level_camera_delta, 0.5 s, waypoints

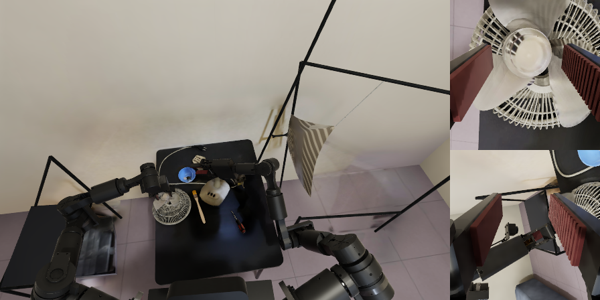R -144 963 643, -83 46 31, 43 89 -18, 43. L -321 1135 588, -4 98 17, 96 -1 28, 62. Camera 1234, 0 79 62, 100 0 0

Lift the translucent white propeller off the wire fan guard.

R502498502500500500502 L500502500500500500494
